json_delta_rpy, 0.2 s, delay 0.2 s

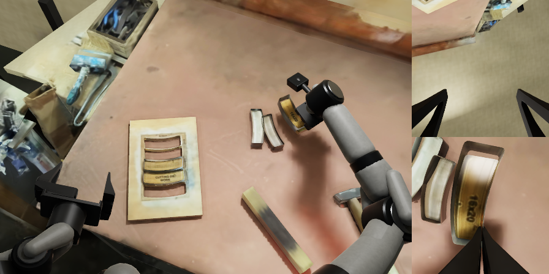R 539 -267 83, 17 11 -98, 58 -81 1, 1. L 278 251 326, 93 -2 -36, 12 96 26, 89. Camera 29 18 999, 44 0 -90, 1 -100 1

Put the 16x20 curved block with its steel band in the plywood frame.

{"right": {"position": {"x": -5.1, "y": 26.1, "z": 1.4}, "rotation": {"roll": 0.3, "pitch": -0.1, "yaw": 4.6}, "grip": 0.00}}
